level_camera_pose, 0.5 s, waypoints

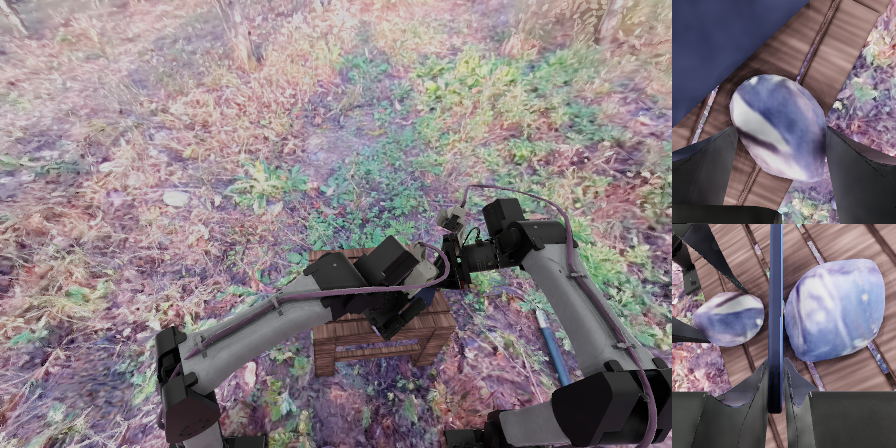R 182 545 341, -91 40 10, 26 38 89, 9. L 94 580 281, 49 82 30, 52 1 -86, 65. Camera 823, -2 73 69, 100 2 0
R546636335409540510526538589009 L523645320549582530552501414065

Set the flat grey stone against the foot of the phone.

R546637336410541510527538588000 L525642319553580526548497412023
